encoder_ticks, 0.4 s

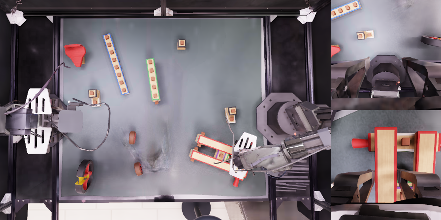R joints 26 -6 44 10 63 -138, -128 -276 58, -9 -23 -97, -94 35 0, 31. L joints -3 -33 23 1 97 -5, -1 285 267, -1 -3 -100, -100 1 1, 54. Camera 0 -1 846, 4 -1 -100, -1 -100 1
2349,1984,2546,2166,2761,473,31,2015,1671,2311,2060,3156,1988,54

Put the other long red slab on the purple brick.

2347,1998,2549,2167,2743,469,0,2017,1692,2310,2063,3155,1985,54
